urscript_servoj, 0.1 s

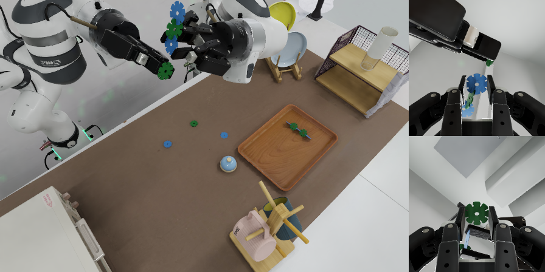R joints 40 -28 -13 -117 -103 154 -129, 558 -204 638, 100 5 5, 0 70 -71, 32. L joints -34 24 -14 -62 -113 129 -95, 565 -176 676, 3 -91 42, 94 -11 -32, 32. Camera 877 -376 957, -42 36 -83, 65 76 -1
servoj([0.6980, -0.4829, -0.2349, -2.0337, -1.8047, 2.6948, -2.2574]) # right
rq_move(162) # right
servoj([-0.5871, 0.4270, -0.2411, -1.0906, -1.9747, 2.2448, -1.6570]) # left
rq_move(162) # left

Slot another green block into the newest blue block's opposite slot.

rq_move(254) # right
servoj([-0.6047, 0.4267, -0.2292, -1.0863, -1.9315, 2.2807, -1.6630]) # left
rq_move(254) # left
